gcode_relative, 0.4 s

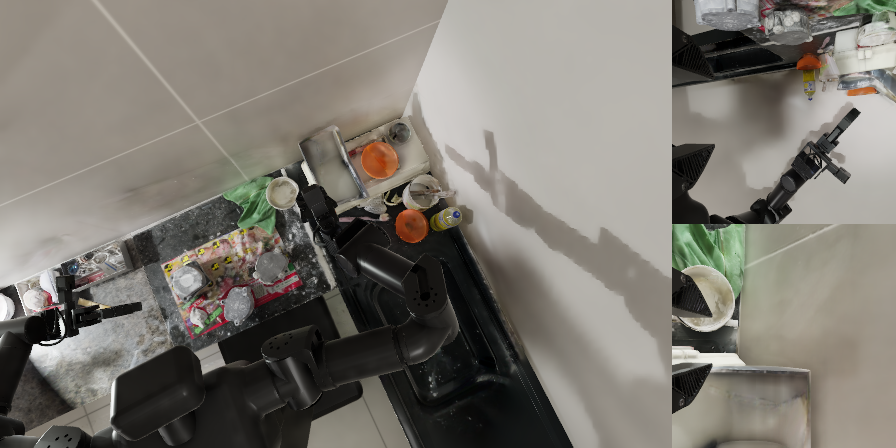R 413 -399 264, 71 4 -71, 7 -100 1, 39. L 297 194 256, -23 -97 -3, -9 -1 100, 54. Camera 134 -370 1490, 13 -5 -99, -39 -92 0

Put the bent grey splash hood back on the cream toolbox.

M2
